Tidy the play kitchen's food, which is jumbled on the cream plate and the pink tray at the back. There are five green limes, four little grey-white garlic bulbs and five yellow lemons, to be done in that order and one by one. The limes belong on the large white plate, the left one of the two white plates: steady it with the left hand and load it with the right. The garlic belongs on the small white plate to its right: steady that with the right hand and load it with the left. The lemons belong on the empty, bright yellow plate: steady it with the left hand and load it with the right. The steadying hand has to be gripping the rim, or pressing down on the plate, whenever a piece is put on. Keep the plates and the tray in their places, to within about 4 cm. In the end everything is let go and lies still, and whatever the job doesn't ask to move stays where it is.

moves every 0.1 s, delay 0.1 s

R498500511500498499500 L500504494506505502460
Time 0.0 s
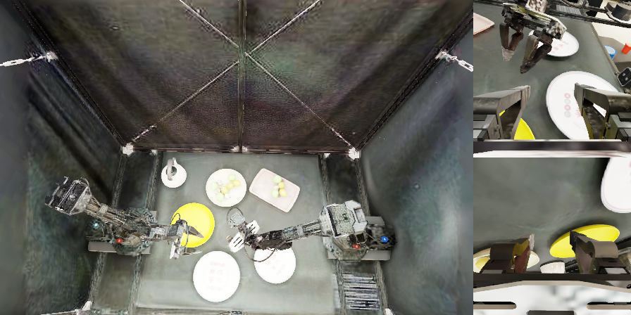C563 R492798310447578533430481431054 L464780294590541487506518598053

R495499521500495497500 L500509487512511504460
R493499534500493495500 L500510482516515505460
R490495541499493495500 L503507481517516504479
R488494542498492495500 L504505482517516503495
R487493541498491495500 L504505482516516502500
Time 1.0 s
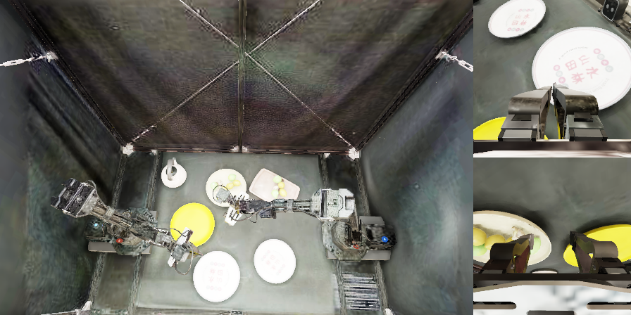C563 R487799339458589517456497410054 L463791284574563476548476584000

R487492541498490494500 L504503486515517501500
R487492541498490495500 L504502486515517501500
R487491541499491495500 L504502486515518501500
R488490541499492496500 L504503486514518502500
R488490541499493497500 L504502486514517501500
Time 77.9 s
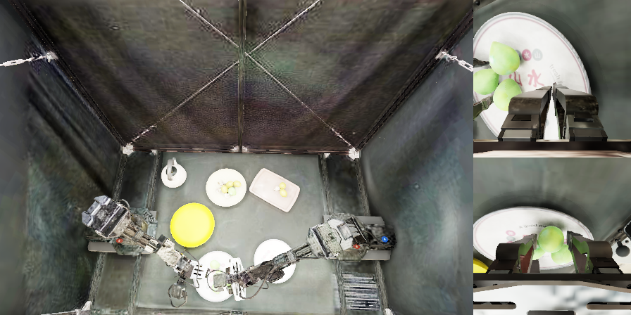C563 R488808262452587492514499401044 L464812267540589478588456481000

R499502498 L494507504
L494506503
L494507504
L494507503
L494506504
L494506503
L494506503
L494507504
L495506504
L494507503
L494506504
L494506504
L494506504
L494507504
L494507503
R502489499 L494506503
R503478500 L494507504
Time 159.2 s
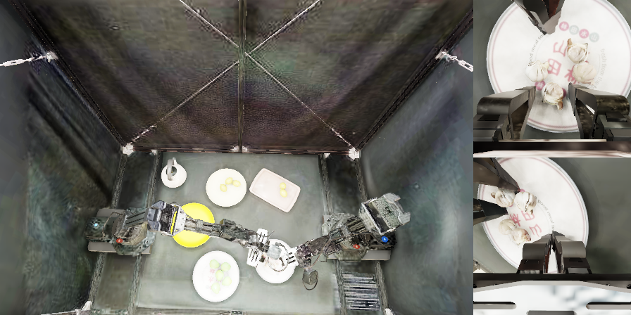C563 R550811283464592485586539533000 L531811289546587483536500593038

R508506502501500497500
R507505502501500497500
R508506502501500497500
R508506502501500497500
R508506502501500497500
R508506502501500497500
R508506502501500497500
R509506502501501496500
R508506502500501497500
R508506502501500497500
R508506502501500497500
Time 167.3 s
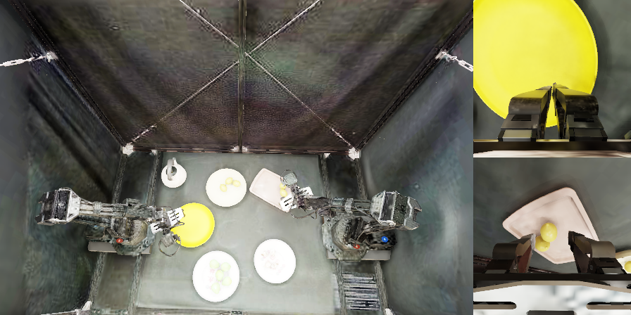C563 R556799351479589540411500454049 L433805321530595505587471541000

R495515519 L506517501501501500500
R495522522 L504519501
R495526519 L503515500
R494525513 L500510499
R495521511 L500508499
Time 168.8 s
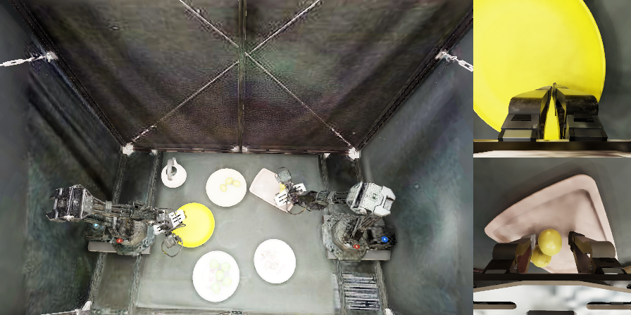C563 R553811360479589541412501453036 L435812321533594506585467540000

R500500500500500500464 L489507497499501504500
R500500500500500500473 L490506498499501504500
R500500500500500500474 L490506497499501504500
R500500499500500500474 L490507497500500504500
R502491498 L489507498500500504500
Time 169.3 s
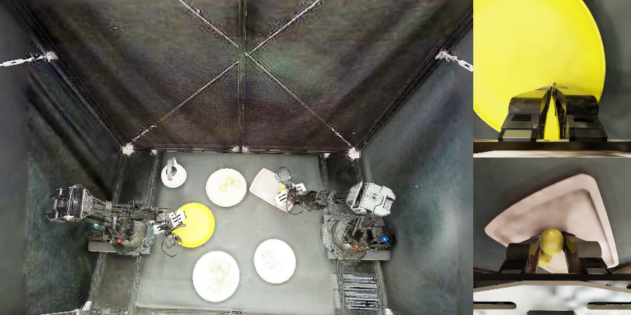C563 R553811360479589541412501453026 L435812321533594506585467541000

R503483496 L490506498500501504500
R503483497 L489507497499501504500
R503485497 L489507498500501504500
R504487496 L490506497500500504500
R504488496 L490506497500501504500
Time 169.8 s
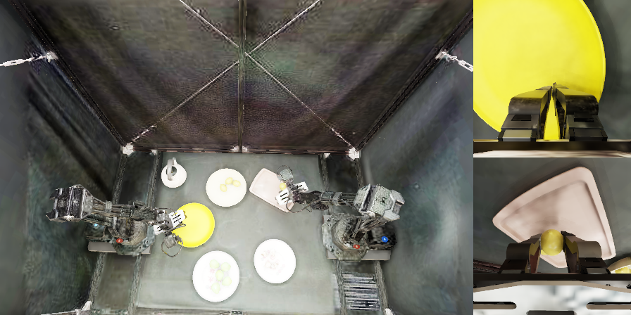C563 R554805359479589541411501453026 L435812321533594506585467541000

R502489496 L489507498499501504500
R502492496 L490507498499501504500
R502492496 L490506497499500504500
R501492496 L489507498500500504500
R500492496 L490507498500500504500
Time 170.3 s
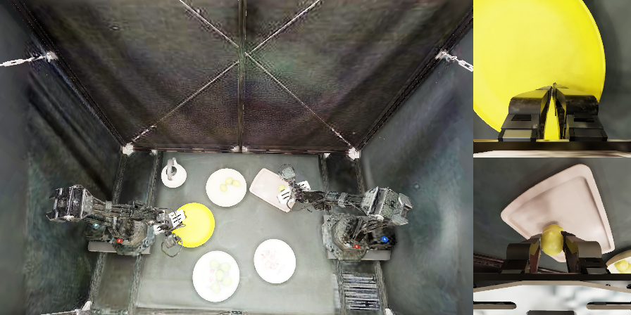C563 R555801359479589541411501454026 L435812321533594506585467540000

R499494497 L490506498500501504500
R499497497 L489507497499501504500
R498499498 L490506497499501504500
R498499498 L490507498499500504500
R498499498 L490507498500500504500
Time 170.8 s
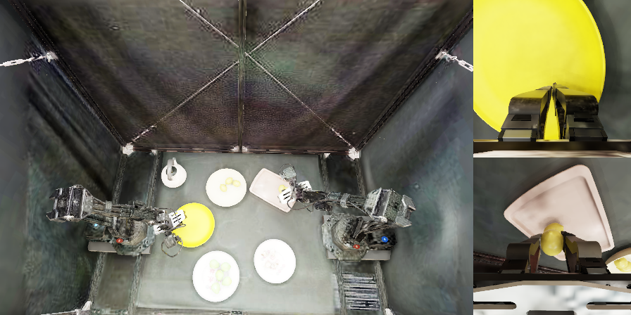C563 R556799359480589541411501455026 L435812321533594506586467540000

R498499498 L490506498500500504500
R498499498 L490507498500500504500
L490506497499501504500
L489507498499501504500
L490507497499500504500
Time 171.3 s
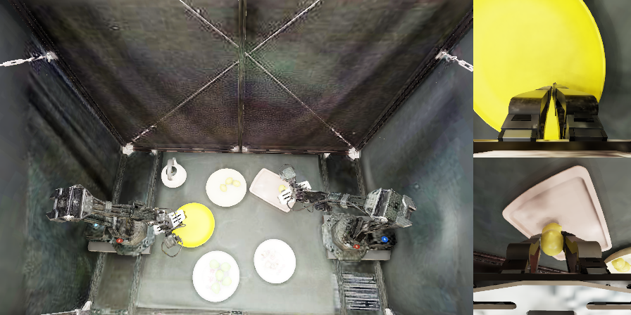C563 R555799358479589541411501454026 L435812321533594506585467540000

L490506498500500504500
L490506498500500504500
L490506498500501504500
L490506497500501504500
L490507498499501504500
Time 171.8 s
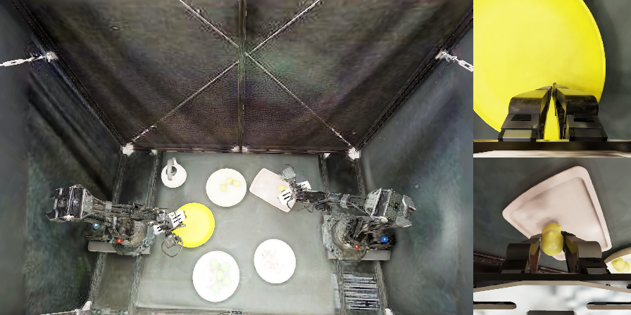C563 R555799358479589541411501453026 L435812321533594506585467540000

R488498495500498500490 L490507498499501504500
R477497490501496500490 L490507497499500504500
R467497485501494501490 L489507498500500504500
R464497485501494501490 L489507498500500504500
R464498486501494501490 L490506498500500504500
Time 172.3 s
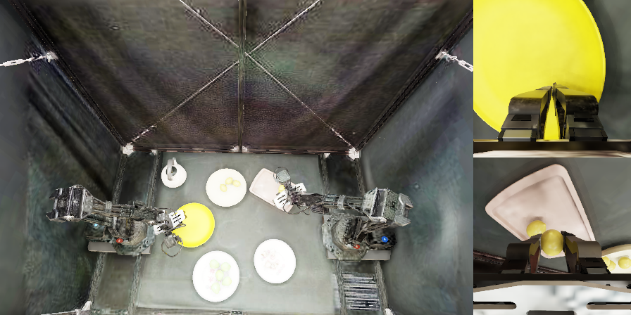C563 R546798353476588540415500448026 L435812321533594506585467540000

R464498486501494501490 L490507498500500504500
R464498486501493502490 L489507498499501504500
R464498485501492502490 L490507498499501504500
R464499486501492502490 L490507498499500504500
R462499485501492502490 L490506498500500504500
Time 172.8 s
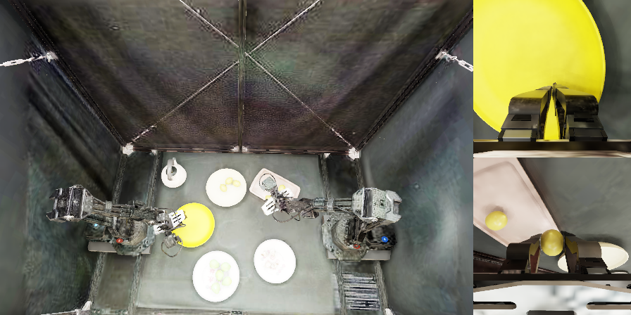C563 R531797346469587538422500438026 L435812321534594506586467540000

R462500485501491502490 L490506498500500504500
R463500485501491502490 L490506498500500504500
R463500485501491502490 L490507498499500504500
R462500485501491502490 L490507498499500504500
R462500485502490502490 L489507498499500504500
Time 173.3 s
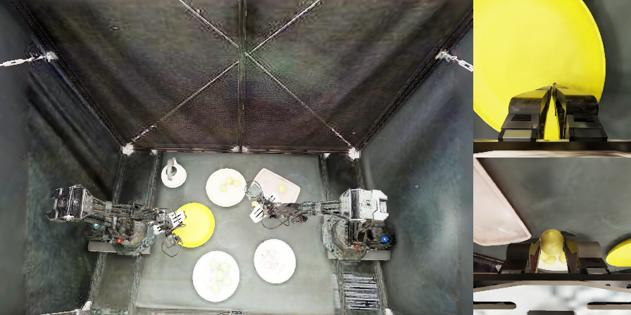C563 R517797340463586535430499429026 L435812321533594506585467540000

R462500484502490503490 L490506498500500504500
R462500484501490503490 L490506498500501504500
R462500484501490503490 L490507498500501504500
R462499485501490503490 L490507498500501504500
R462499484501490503490 L490507498500501504500
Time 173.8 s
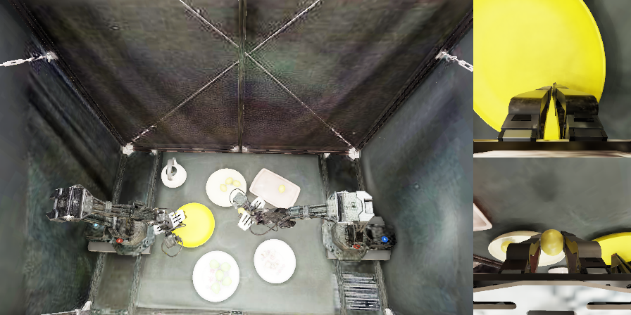C563 R501798332455584531442499419026 L435812321533594506585467540000

R461499484501491503490 L490507497499501504500
R462498484501491503490 L489507497499500504500
R462498483501491503490 L490507498499500504500
R461497483500491504490 L490506498500500504500
R461497484500491504490 L490506498500500504500
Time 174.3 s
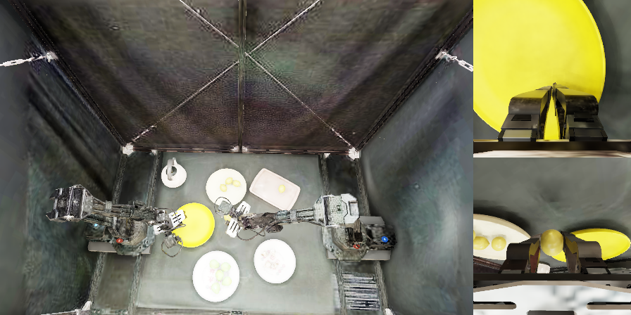C563 R485798324448582525456500410026 L435812321533594506585467541000

R461497483500491504490 L490506498500501504500
R461496483501492504490 L490507498499501504500
R461496483501492503490 L489507498499501504500
R462496483500492503490 L489507498500500504500
R462495484500493503490 L489507498500500504500
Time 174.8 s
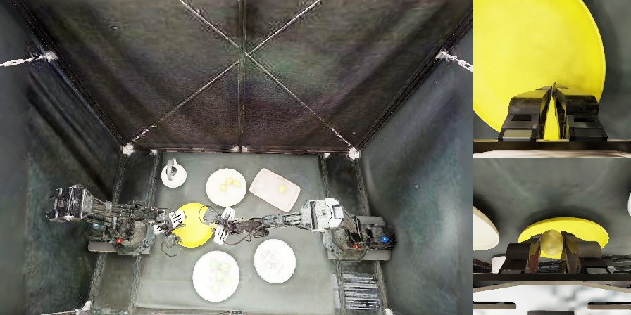C563 R469799317443580518470500405026 L435812321534594506585467540000

R462496484500494503490 L489507497500501504500
R461498484500494503490 L489507498500501504500
R464502485500495503490 L489507498499500504500
R469504488500496503490 L489507498499500504500
R476503490500497503490 L489507498499500504500
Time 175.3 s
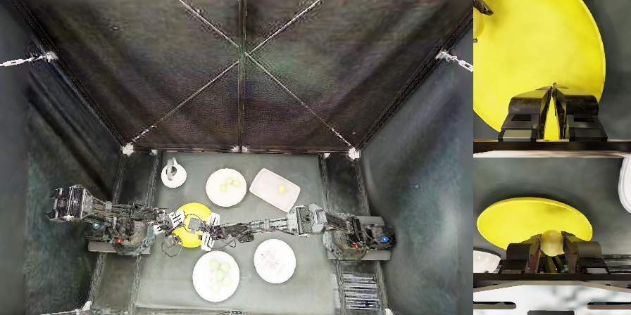C563 R455803311441579514478501402026 L435812321534594506585467540000

R482503494499498503490 L489507498500501504500
R487504496 L489507498500500504500
R489503498 L489507498500500504500
R490501498 L489507498500500504500
R492497498500500503490 L489507498499501504500
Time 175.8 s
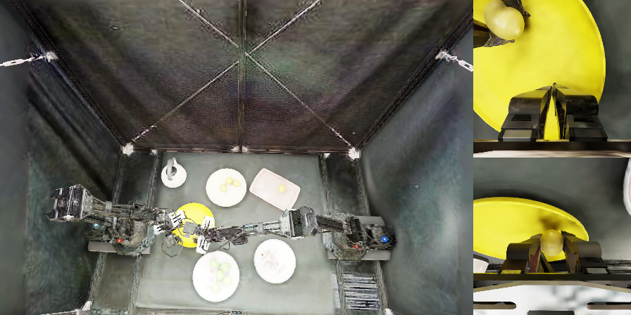C563 R450808309441580512480500402026 L435812321534594506585467540000

R493496498500500503490 L489507498499501504500
R492496498500500503490 L489507497499500504500
R492497499 L489507498500500504500
R493500499 L489507498500500504500
R495500499 L489507498500500504500
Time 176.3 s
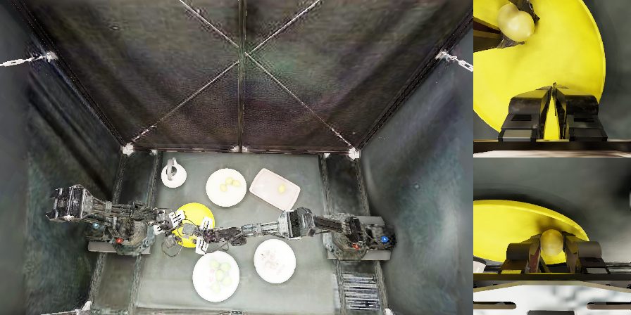C563 R449810309440579513481501402026 L435812321534594506585467540000

R497499498499500502517 L489507498499500504500
R498499499499501501517 L489507498499501504500
R498498499499501501514 L489507498499500504500
R499499498 L489507498500500504500
R499498496 L489507498500500504500
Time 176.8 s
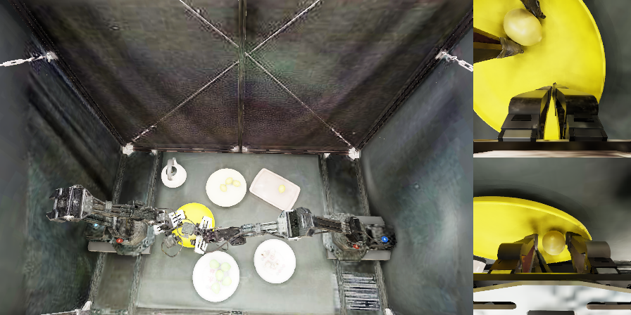C563 R448810309439578513480501402041 L435812321534594506585467540000

R499498496 L489507498500501504500
R500499497 L489507498500501504500
R499499497 L490506498499500504500
R500499497 L489507498500501504500
R499499498 L490506498500501504500
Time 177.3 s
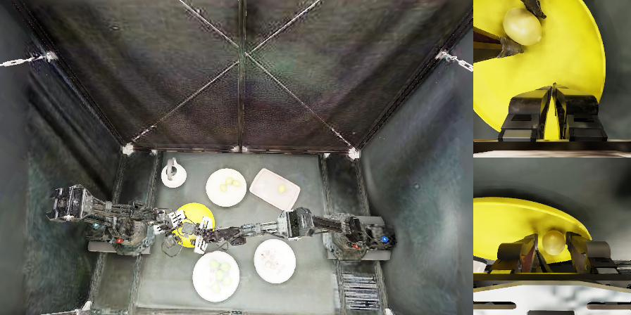C563 R448810309439578513480500402041 L435812321534594506585467540000

R500499498 L490506498500501504500
R499498498 L490506498499500504500
R499499498 L489507498499500504500
R500499498 L489507498499500504500
R500499498 L489507498500500504500
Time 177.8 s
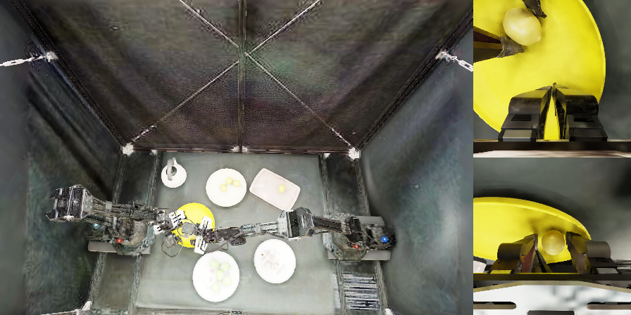C563 R448810309439578513480500402041 L435812321534594506585467540000

L490506498500500504500
L489507498500501504500
L490507498500501504500
L489507498500501504500
L489507498499501504500
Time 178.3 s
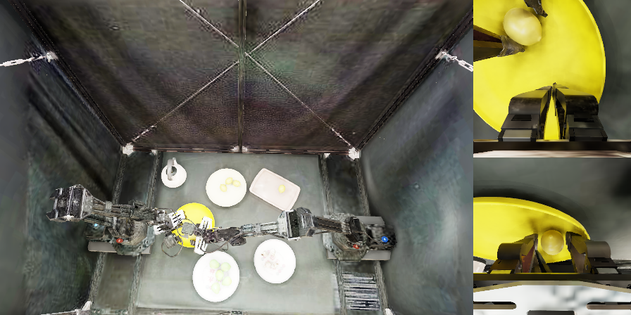C563 R448810309438578513480500402041 L435812321534594506585467540000

R503489498 L489507498499500504500
R506479498 L488507498499500504500
R511470507499504499500 L489506498500500504500
R514463519499510499500 L489507498500500504500
R517467534498517499500 L489507498500501504500
